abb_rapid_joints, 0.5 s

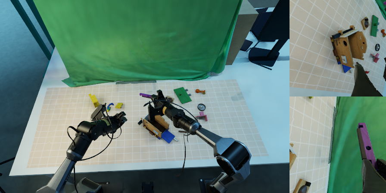R joints 38 95 -66 -84 7 4, 412 -9 234, 78 45 -42, 43 11 90, 11. L joints -27 61 -62 -12 54 -53, 259 147 273, 51 -41 -76, 37 -68 63, 31. Camera -112 33 1027, 56 0 -83, -2 -100 -2
T_ROB_R: MoveAbsJ [38.0,95.2,-66.3,-84.1,6.9,4.3], vmax, fine, tool0;
T_ROB_R: g_MoveTo 11.0;
T_ROB_L: MoveAbsJ [-27.2,61.1,-62.1,-11.9,53.7,-53.4], vmax, fine, tool0;
T_ROB_L: g_MoveTo 31.3;

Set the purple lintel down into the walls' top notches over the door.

T_ROB_R: MoveAbsJ [49.7,88.8,-61.2,-84.2,19.1,-8.3], vmax, fine, tool0;
T_ROB_R: g_MoveTo 0.0;
T_ROB_L: MoveAbsJ [-32.9,62.3,-61.5,-15.7,50.5,-70.8], vmax, fine, tool0;
T_ROB_L: g_MoveTo 32.0;
